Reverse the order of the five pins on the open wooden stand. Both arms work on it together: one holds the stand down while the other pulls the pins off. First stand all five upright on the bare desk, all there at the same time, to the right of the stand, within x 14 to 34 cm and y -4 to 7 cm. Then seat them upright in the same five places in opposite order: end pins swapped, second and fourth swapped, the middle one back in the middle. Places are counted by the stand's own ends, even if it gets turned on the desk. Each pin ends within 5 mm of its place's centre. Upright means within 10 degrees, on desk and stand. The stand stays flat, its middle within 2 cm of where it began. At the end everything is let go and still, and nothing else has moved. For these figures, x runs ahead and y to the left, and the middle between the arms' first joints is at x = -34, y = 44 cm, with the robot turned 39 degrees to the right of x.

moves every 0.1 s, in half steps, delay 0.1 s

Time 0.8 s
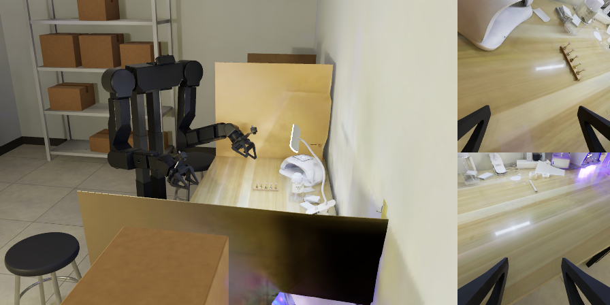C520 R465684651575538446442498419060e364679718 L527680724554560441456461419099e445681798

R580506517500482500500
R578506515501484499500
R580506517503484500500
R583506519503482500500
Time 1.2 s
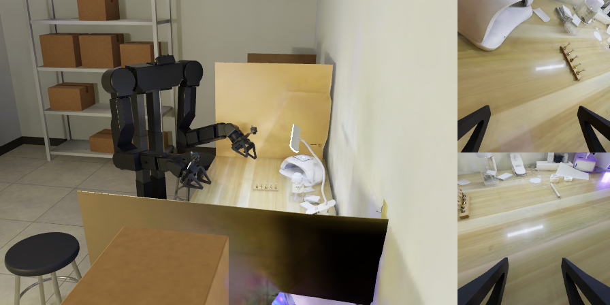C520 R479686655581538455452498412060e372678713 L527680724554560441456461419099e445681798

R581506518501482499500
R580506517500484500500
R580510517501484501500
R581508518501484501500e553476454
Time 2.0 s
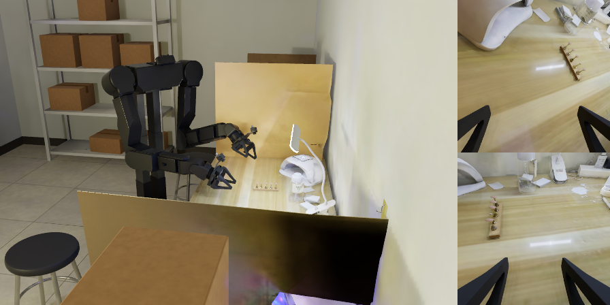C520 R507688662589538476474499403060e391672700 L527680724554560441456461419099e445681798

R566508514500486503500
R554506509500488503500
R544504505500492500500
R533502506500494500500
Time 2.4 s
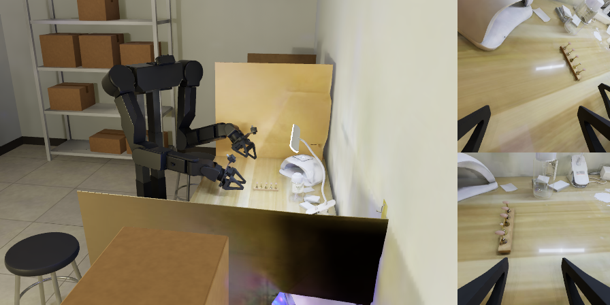C520 R518690664591539484483500401060e401667695 L527680724554560441456461419099e445681798

R529504507500494503500e524476474
R527500506e523474472
R524496498494494503500
R517498491
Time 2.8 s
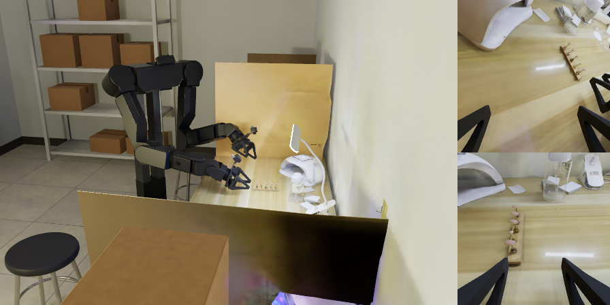C520 R524690668591539489487501401060e405663692 L527680724554560441456461419099e445681798

R515502489499498501500
R518500498
R518498498497496500500
R517494502
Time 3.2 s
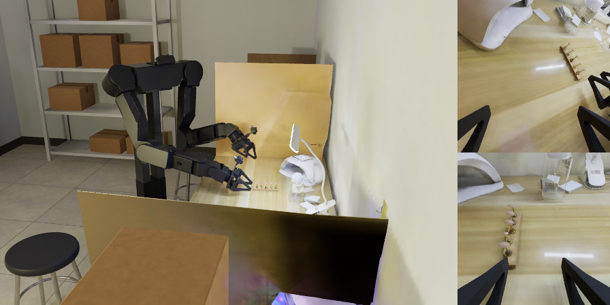C520 R525692666591540490489501401060e407661690 L527680724554560441456461419099e445681798

R513494501
R508492500
R508492500
R508492500
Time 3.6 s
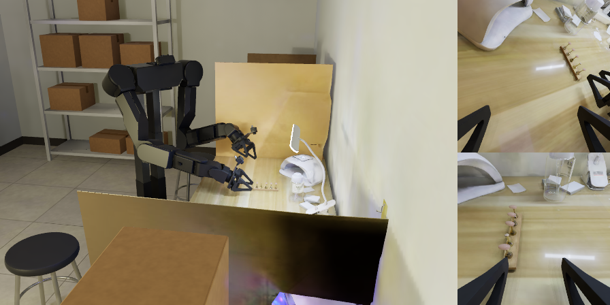C520 R526692666591540491490501401060e408660690 L527680724554560441456461419099e445681798

R508492500
R506494500
hold
hold
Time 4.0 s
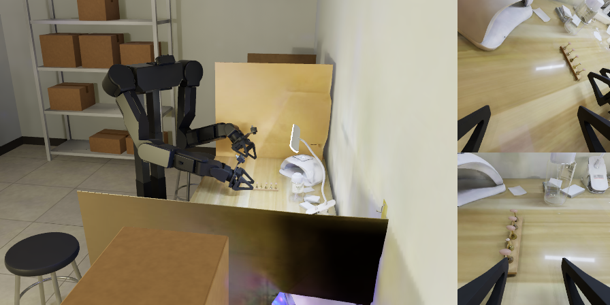C520 R527691666592539491490500400060e409659689 L527680724554560441456461419099e445681798

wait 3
L504504496e504500496
L513512482506500503500e516498480
L528526463510500507500e532496456
L544530437513500509500e551490430
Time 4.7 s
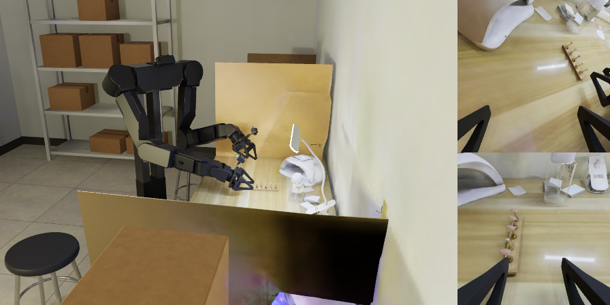C520 R527691666592539491490500400060e409659689 L527681724554561442456462418099e446681798

L551536422518500513500e562482413
L550538407519502515500e568474402
L548534400523502516500e571462397
L543524395526504516500e572450392
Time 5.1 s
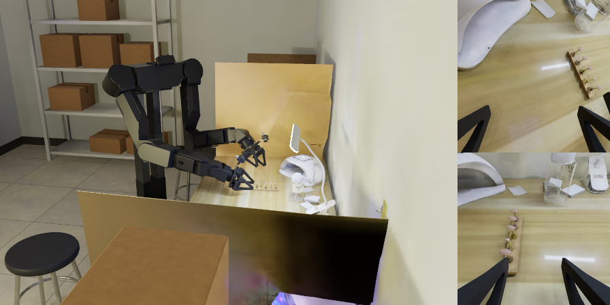C520 R527691666592539491490500400060e409659689 L539686709550572452458472414099e460676780

L535510388526508513500e574440391
L528498390526510513500e568430397
L520490402527510512500e563424406
L513480412526510510500e553424416
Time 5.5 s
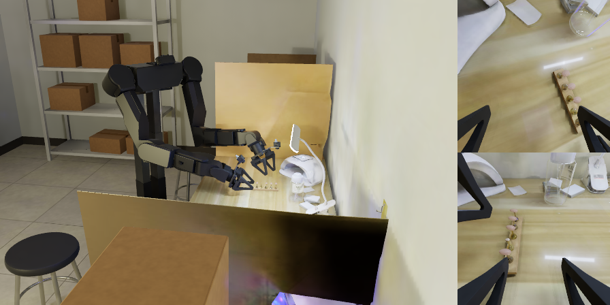C520 R527691666592539491490500400060e409659689 L548685689544583465456486411099e474665760

L504476425523510508500e544428429
L498478438519508506500e533436443
L494486456516508504500e524450459
L493494472510506504500e513468474
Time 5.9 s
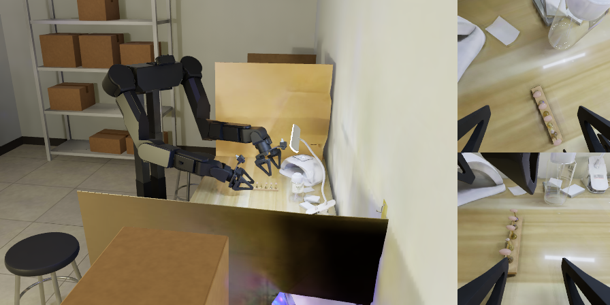C520 R527691666592539491490500400060e409659689 L550678676541588475452497412099e482652748

L492502488506502503500e505486488
L493506493
L494504495
L496502496
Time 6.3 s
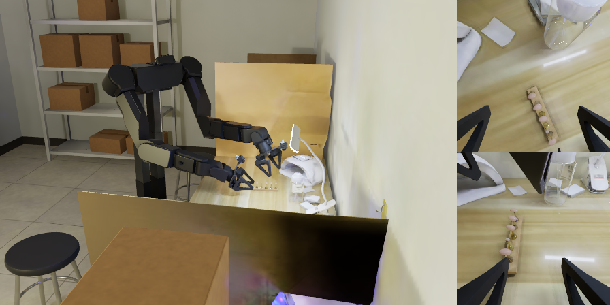C520 R527691666592539491490500400060e409659689 L550678674539589478451500413099e484649745

L497498494
L497498494
L497498494
L498498496
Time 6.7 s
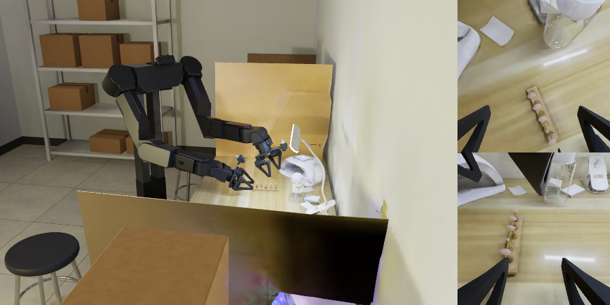C520 R527691666592539491490500400060e409659689 L550678674539589478451500413099e484649745

hold
hold
hold
R497516506501502501500 L509502502500500500460
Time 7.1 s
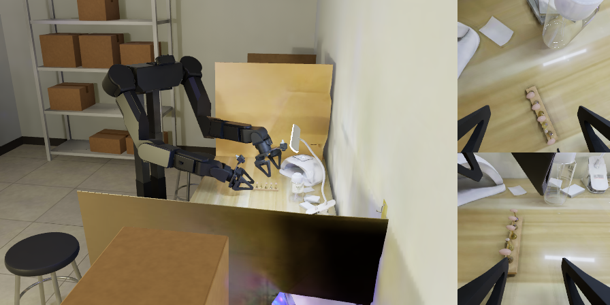C520 R527691666592539491490500400060e409659689 L550678674539590478451500413099e484649745

R493532510 L517506505500500500460
R499530510 L524512506501498499460
R506520508 L529516507501498501460
R507514507 L529522510501498501468e537484513
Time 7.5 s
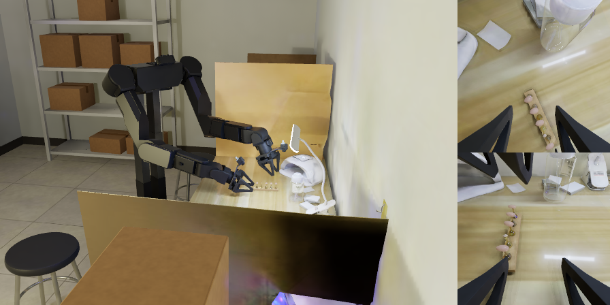C520 R527694666591539490489500401060e409659690 L551679672540589478450501413040e485647745

R510504504 L530522509501496501485e537484513
R509500502 L525516515506500497500
R506504503e505490488 L514514508
R504508504e505490488 L514514505
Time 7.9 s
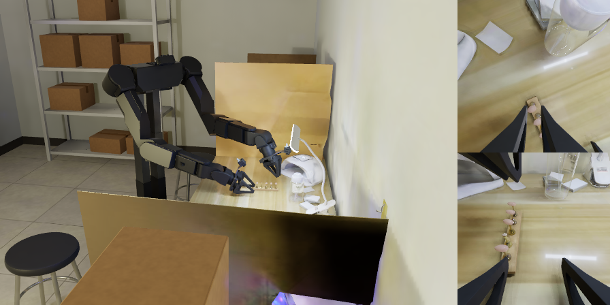C520 R528695667591539490489501401060e411658690 L554682672539589478451500413015e490644745

R500506500 L513514507
R493512493 L512510508
R491516495 L510508510
R488522495 L509508508e517494511
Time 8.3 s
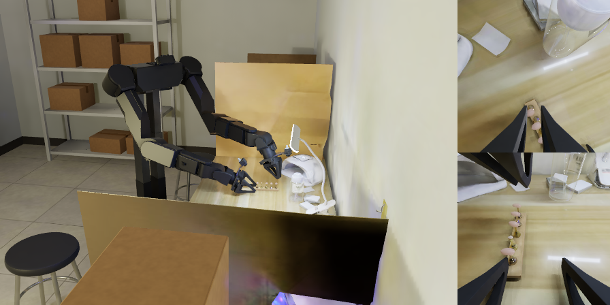C520 R530695668592539491490501400060e412657689 L555683671539589478450501414015e491643745

R487522496 L509508508e519494512
R487516496 L518504516505500494500
R487516496 L513502512
R487516496 L510502510
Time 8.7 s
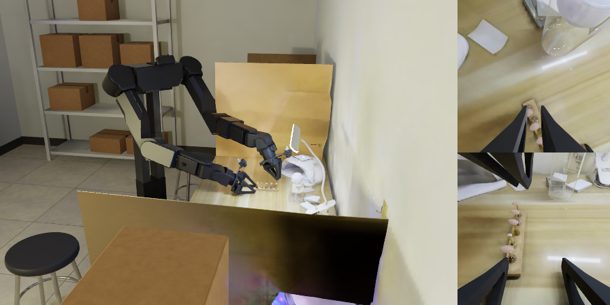C520 R530696668592538491490501401060e412657689 L554684671538590477450499413015e493643746

R487516496 L510502510
R489516498 L510502510
R491512495 L509502508
R490512496 L506502505
R490512496
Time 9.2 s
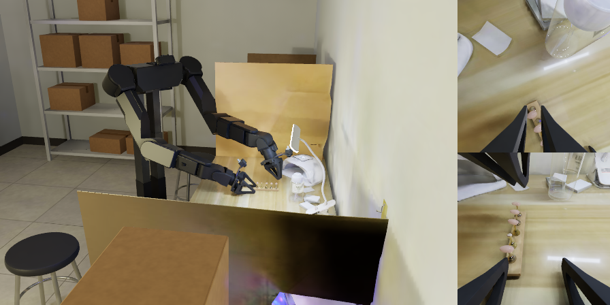C520 R529696668592538491490501401060e412657689 L556684672539589478451500413015e493643746

R491512498
R493512499
R494510500
R494512500
R494510500
R494510500
R496510502
R496510502 L494518503e497506503
R496510502 L482550508501500501500e490516507
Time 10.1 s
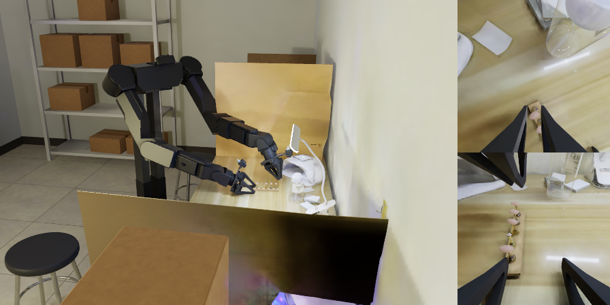C520 R529696668592538491490500401060e412657688 L556685672539589478451500413015e493643746

R496510502 L474562511e486522509
R496510502 L474556514505500507500e488520508
R496510502 L479534508503500506500
R496510502 L490508499
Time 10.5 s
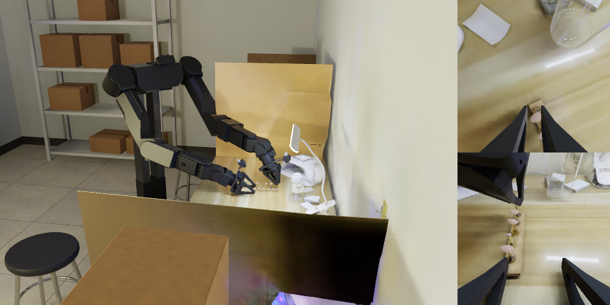C520 R529696668592538491490500401060e412657688 L554692674539590479451501413015e492645748

R496510502 L494502497
R496510502 L496500496
R496510502 L494500495
R496510502 L494502497
R496510502 L494500497
R496510502 L496498496
R496510502 L498498496
R496510502
R496510502
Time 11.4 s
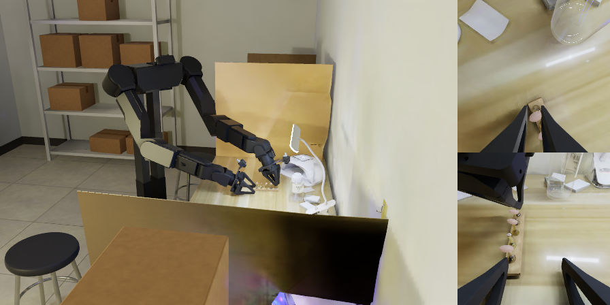C520 R529696668592538491490500401060e412657688 L553693674539590479451501413015e492645748

R496510502
R496510502 L499500499500502500485
R496510502 L499500499500502500485
R496510502
R496510502
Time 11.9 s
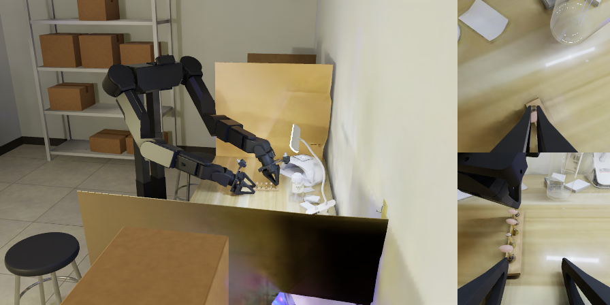C520 R529696668592538491490500401060e412657688 L553693673539590479451501413006e492646748

R496510502
R496510502 L497482497497500494496
R497510503 L493468496492500488496
R499510501 L497464497494500486496
R499510501 L500470503495500490496
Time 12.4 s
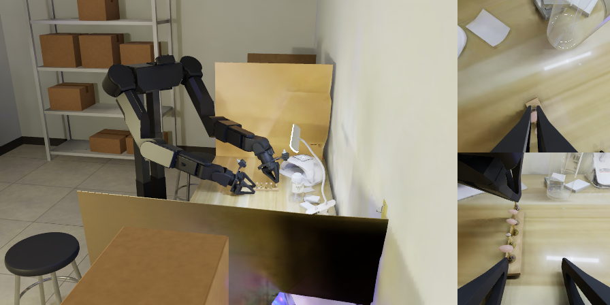C520 R529696667592538491490500401060e412657688 L553689673542587476451500413006e490648748

R499510501 L510468504498500493496
R501510501 L514468505498498493496
R499502499500500497500 L511476502e522492509
R498494496501500493500 L510480504e525490512
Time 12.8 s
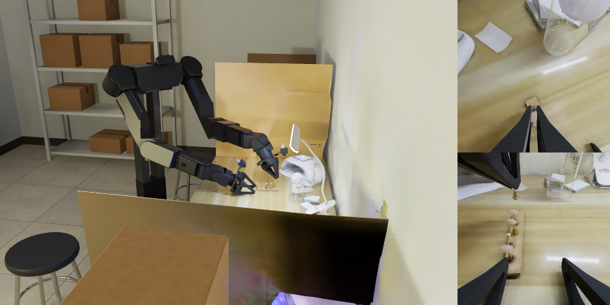C520 R529696667592537491490500401060e412657688 L552684672544586474451498413006e489649749

R497486497500500489500e491498489 L513486507505502494496
R499478499499500486500e488500489 L509488505503502497496
R499464504495498485500 L485488484500510500496
R499450510496498480500 L470486467500516500496
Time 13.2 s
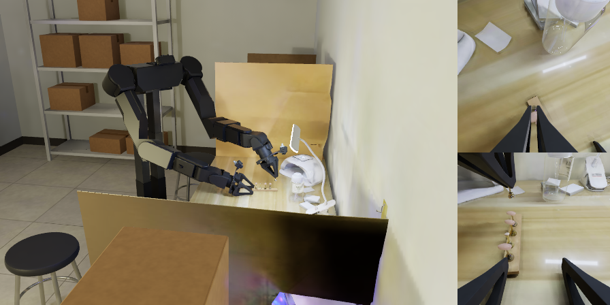C520 R527696666594532489488501401060e409658687 L552682672544586474449500414006e491648750

R486438515496498475500 L456492456501520501496
R478426512496498472500 L441496446503524503496
R482420511496498472500 L447498451503522503496e502484486
R479422511498498473500 L452504455503522503496e508482488
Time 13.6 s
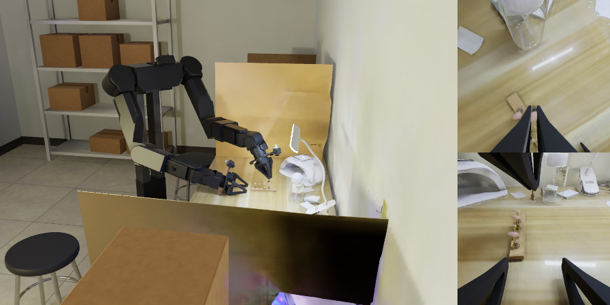C520 R519694668597524489489500401060e400663688 L542681663538587468438498422006e489648748

R472422510498498473500 L457514461508524497496
R472432507499500477500 L465518470506518500496
R466442504499500480500 L455526464506522503496
R463438507499498480500 L452532458506526503496
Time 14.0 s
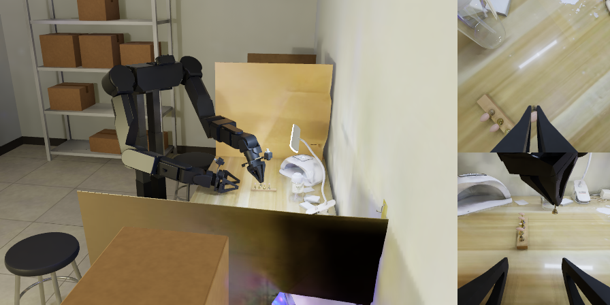C520 R510691669598515489489500401060e389667690 L534683655533587464426499432006e489645745

R469440504498500482500 L462532470507518504496
R461446504499500483500 L477540484509516502496
R454442509499500483500 L485550489507518501496e518470487
R469444504498500485500 L494542500507510501496e518474492
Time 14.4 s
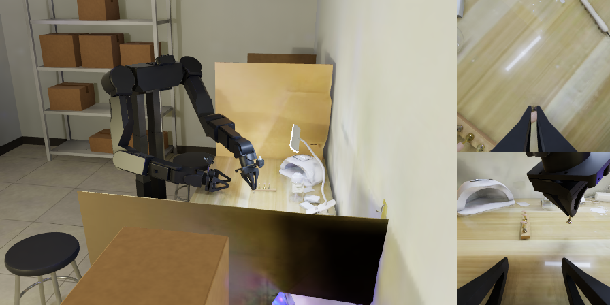C520 R500689671599511489489500401060e378670692 L526688648525588459417498444006e489641741

R468448503498500485500 L515534516511506497496
R461442504498500485500 L526530519507502498496
R468446503498500487500 L526522519506500497496
R480444501499500486500 L516514515
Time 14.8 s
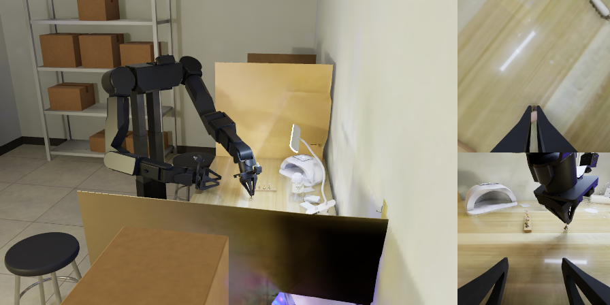C520 R489688672599509489489500401060e368671693 L525693648523589460414499449006e490638740

R494422500499498480500 L510512510
R506422500496498480500 L507512510
R511438491495500485500 L507512510
R515450492498500487500 L507508507
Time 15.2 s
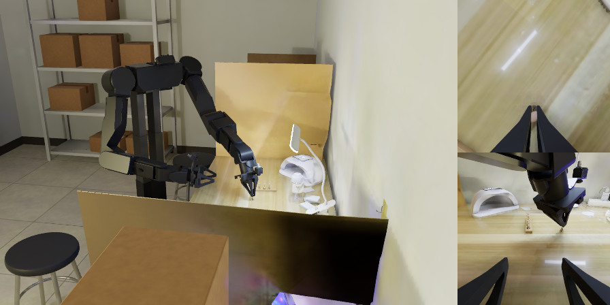C520 R485684673599506490490500401060e363671694 L526694648523589461414500449006e491638740

R517450494498500487500 L506508508
R517452494498502487500 L506508508
R517452494498500490500 L505508507e511488500
R515452495498500490500 L505508507504500501519e511488500
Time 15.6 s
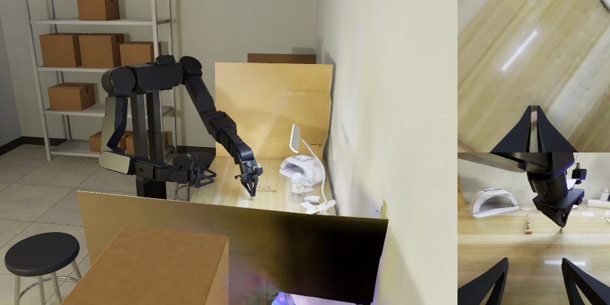C520 R485684673599506490490500401060e363671694 L525694648522589460414498449006e491637740

R517450494498500487500 L513508512505502494519
R514460497498500490500 L502506504499496507514
R513474498
R513476498
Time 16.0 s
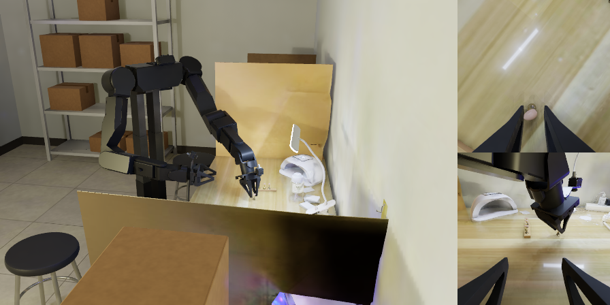C520 R486681672599503489489500401060e363671694 L526695649523590462414500449022e492636740

R510482498
R504492498
L503486511
L505474524501498499500
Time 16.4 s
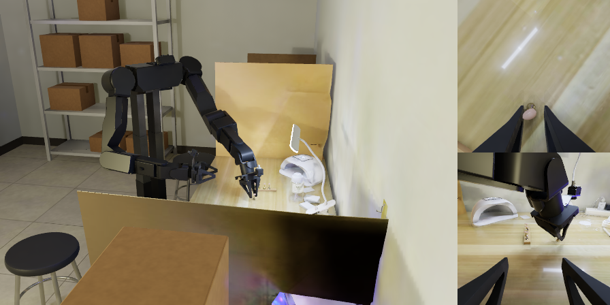C520 R487679672599501489489499401060e364671693 L526695650522590463414500449022e492637740

L502456510496500496494
L489458498494502497494
L487456488494502497500
L488462486494504497500e507496504
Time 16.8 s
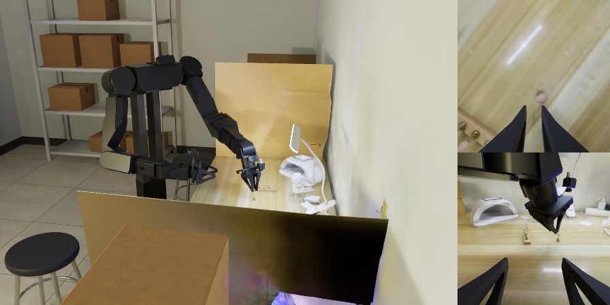C520 R487679672599501489489500401060e364671694 L527689653523591464415500448016e493641745

L487474491e510496504
L497476497
L500476497
L494476495
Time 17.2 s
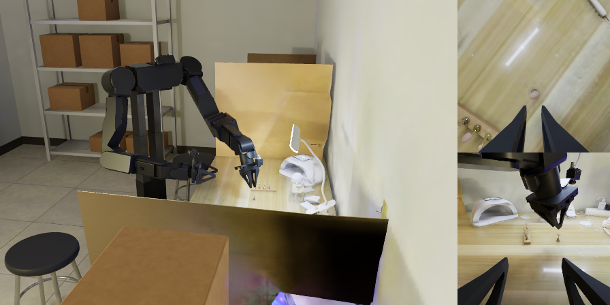C520 R487679672599501489489500401060e364671694 L526686652522590463414500449016e495640745

L493476493
L494478495
L496484496
L498490496e507496501
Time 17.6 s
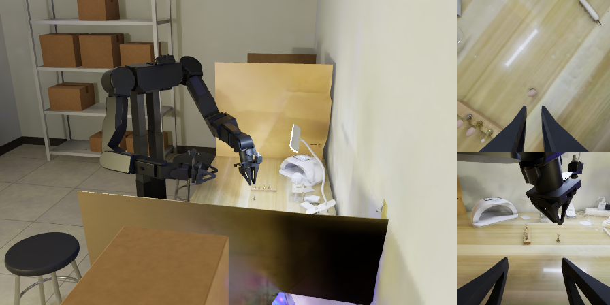C520 R487679672599501489489500401060e364671694 L525683652522590463414500449016e495640745

L500494497e507494501
L501494499
L501490496
L500490494
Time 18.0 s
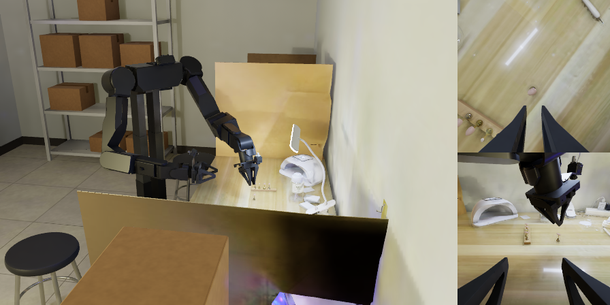C520 R487679672599501489489500401060e364671694 L525683652522590463414500449016e496640746

L497490494
L498492496
L498494496
hold
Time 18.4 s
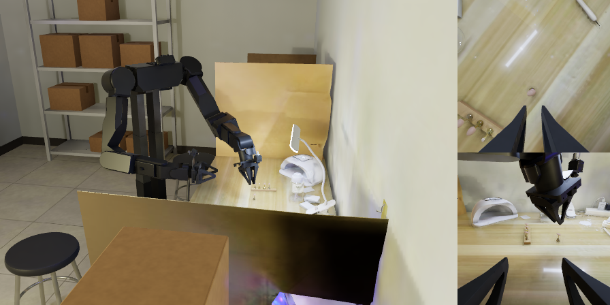C520 R487679672599501489489500401060e364671694 L525682652522590462414500449016e496640746

hold
hold
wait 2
L510500507500494500500e499502501
L539498523499480501500e495512506
